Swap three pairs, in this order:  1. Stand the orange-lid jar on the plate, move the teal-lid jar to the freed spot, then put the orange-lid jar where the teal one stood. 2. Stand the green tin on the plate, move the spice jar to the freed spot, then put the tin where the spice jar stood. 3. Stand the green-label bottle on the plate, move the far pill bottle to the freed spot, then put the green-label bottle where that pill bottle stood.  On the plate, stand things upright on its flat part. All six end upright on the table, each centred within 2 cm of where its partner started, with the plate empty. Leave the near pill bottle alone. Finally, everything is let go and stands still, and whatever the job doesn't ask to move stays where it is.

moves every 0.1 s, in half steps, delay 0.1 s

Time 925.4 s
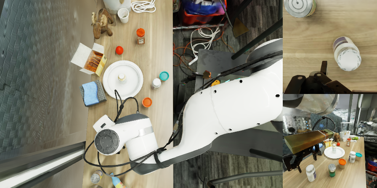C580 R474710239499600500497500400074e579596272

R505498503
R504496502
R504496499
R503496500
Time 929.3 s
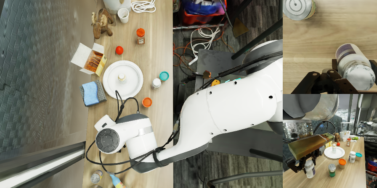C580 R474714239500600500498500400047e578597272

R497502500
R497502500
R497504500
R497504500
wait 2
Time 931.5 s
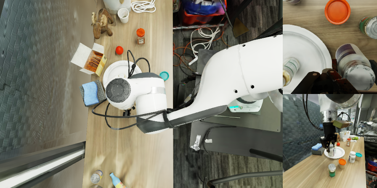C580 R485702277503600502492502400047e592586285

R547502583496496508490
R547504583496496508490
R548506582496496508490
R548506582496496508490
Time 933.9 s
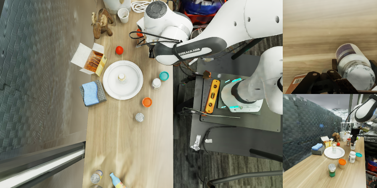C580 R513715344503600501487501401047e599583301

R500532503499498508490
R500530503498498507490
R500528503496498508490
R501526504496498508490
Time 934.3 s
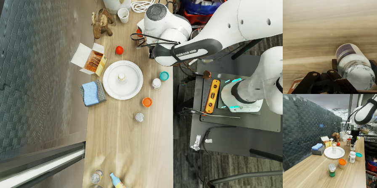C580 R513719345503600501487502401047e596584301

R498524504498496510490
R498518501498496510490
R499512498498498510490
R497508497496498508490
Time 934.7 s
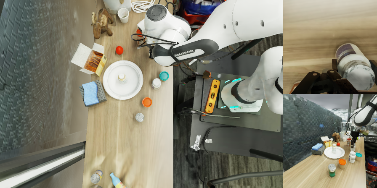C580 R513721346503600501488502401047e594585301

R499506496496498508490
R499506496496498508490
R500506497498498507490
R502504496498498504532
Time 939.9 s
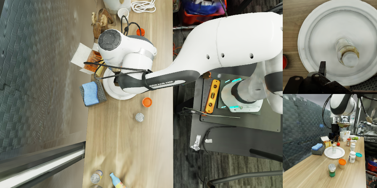C580 R474704310499600500489500401078e583591292

R496506498
hold
R501496502
R504496502
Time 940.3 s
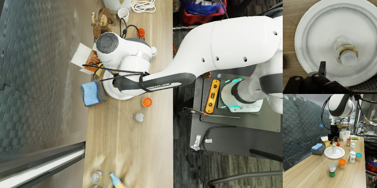C580 R472706309499600500489500401078e581592292

R504496502
R507498502
R507498502
R506498501
R506498501
R504498499
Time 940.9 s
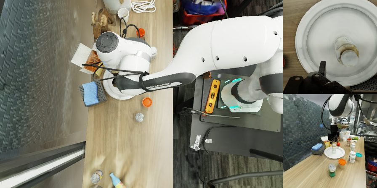C580 R472706310500600500488500401078e581592292

R503498500
R504516499
R504536499
R504554499
R500570500
R494578502
R490578500
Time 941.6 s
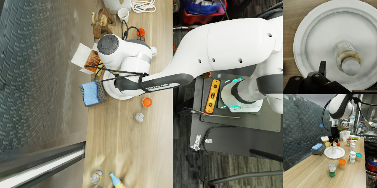C580 R474711310502600500487500401078e579593292

R490560500501496504500
R489540499499496506500
R489522499499496506500
R489512499499496506500
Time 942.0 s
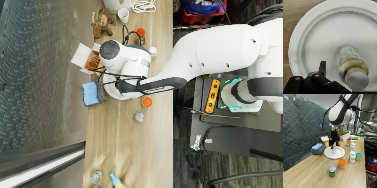C580 R474719310502600500487501401078e576596291

R489510499499496506500
R489510499499496506500
R493510501499496506500
R497510503500498503460
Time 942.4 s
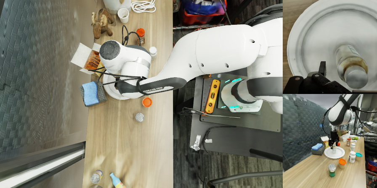C580 R473719309501600500488500401078e576596291

R500508503500498503460
R500504500500500500460
R502502499500500500460
R500498497500500500460
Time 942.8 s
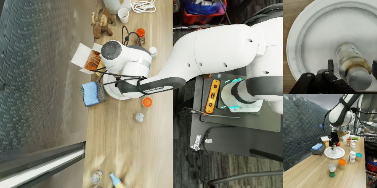C580 R473720310500600500489500401058e575596292

R502498499500500500460
R500486500500500500460
R500474500500500500460
R500452500500500500460
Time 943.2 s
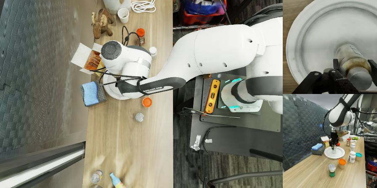C580 R473720310500600500489500401043e575596292

R502430499
R503436500
R507448499
R510466502
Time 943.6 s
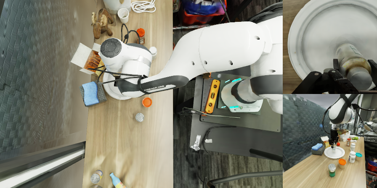C580 R472715309497600499489499401043e577594292

R511478504502500493490
R511484504502500493490
R511484504503500495490
R507484505
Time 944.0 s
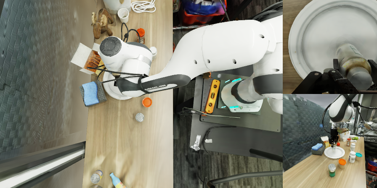C580 R472714309498600499489498401043e578594292

R505484506
R504490505
R501496502
hold
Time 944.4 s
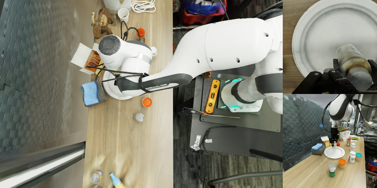C580 R473711310499600500489500401043e579593292

hold
hold
hold
R500504503
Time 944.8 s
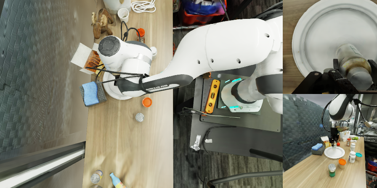C580 R473711309499600500489500401043e579593292

R500504503
R501504502
R500504500
R500504500
R500486487
R500468474
R500462449
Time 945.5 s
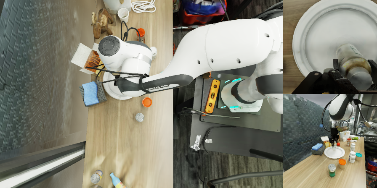C580 R473711309500600501489500401043e580593291

R502456429
R503460415
R504468409
R505478408
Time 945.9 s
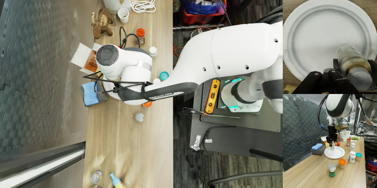C580 R473707300500600501489501401043e581592289

R507484410
R507490410
R508490411
R506492413
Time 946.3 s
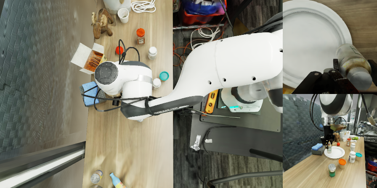C580 R473706286499600501489501401043e582591286

R506494413
R504496412
R501498412
R498502412
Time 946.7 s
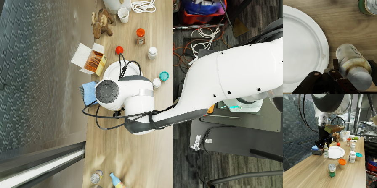C580 R474707272500600501489501401043e583591282

R495504411
R492510411
R491514412
R488520412
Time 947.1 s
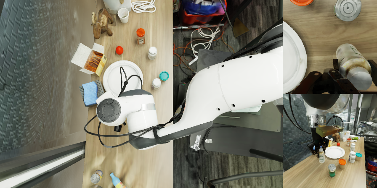C580 R475707259500600501489501401043e583592279

R486524413
R484530420
R483534431
R482532443
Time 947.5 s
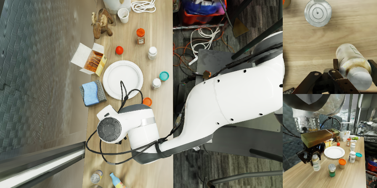C580 R476710247500600501489501401043e581594275

R479524461
R479524474
R478524482
R479526484
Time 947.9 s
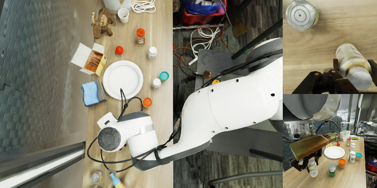C580 R477714242501600502489502401043e579597272

R480526485
R481524482
R481522482
R481522482
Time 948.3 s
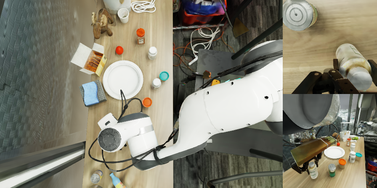C580 R476718241501600502489502401043e577598272

R482518484
R482514484
R483508485
R481504487
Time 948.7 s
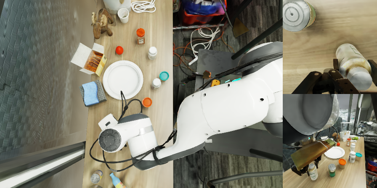C580 R476720241501600502489502401043e576599271

R481502487
R481502487
R486504489
R492504493496500501530
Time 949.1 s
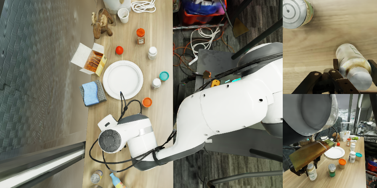C580 R475720240500600501489501401043e576599271

R496504498497500500530
R498502501497502500530
R498500501499500498523
R502500499499500498515
